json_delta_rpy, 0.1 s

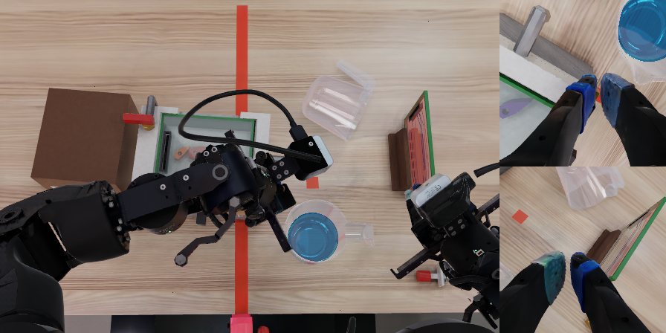R 224 -223 193, 73 31 -61, 55 -80 25, 4. L 235 -52 143, 16 -32 -93, -90 -43 -1, 5. Camera 44 -13 896, 29 0 -96, -1 -100 0

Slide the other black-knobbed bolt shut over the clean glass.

{"right": {"grip": 0.04}, "left": {"position": {"x": 0.5, "y": 2.7, "z": -0.1}}}
